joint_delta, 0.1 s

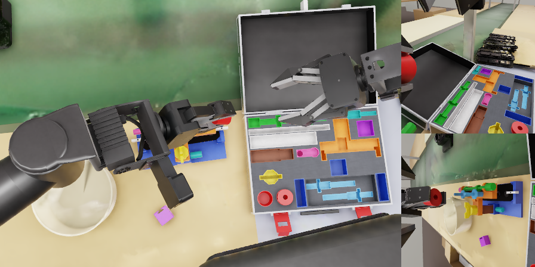R joints -19 -77 37 -135 132 -23 -39, 304 -117 301, 2 83 -56, -100 5 3, 52. L joints -45 55 -78 -117 -34 -17 -20, 316 -17 241, 11 -86 -51, -18 48 -86, 35. Camera 190 50 904, 15 -3 -99, -22 -98 0

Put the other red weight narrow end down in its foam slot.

R504541514546536555457501 L522489504545468450620465
